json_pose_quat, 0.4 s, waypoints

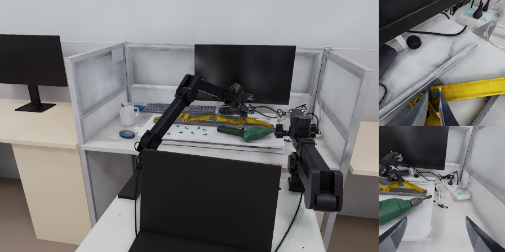R 243 -293 111, 99 2 -11, 3 -99 11, 88. L 539 -75 40, 63 -44 -65, -59 -81 -3, 17. Camera -964 -97 593, 90 20 -39, 22 -98 1
{"right": {"position": [0.243, -0.293, 0.111], "rotation": [0.031, 0.744, 0.046, 0.666], "gripper": 0.088}, "left": {"position": [0.539, -0.075, 0.040], "rotation": [0.119, 0.860, -0.288, 0.404], "gripper": 0.017}}

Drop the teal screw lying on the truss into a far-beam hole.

{"left": {"position": [0.487, 0.024, 0.069], "rotation": [-0.007, 0.843, -0.466, 0.269], "gripper": 0.016}}
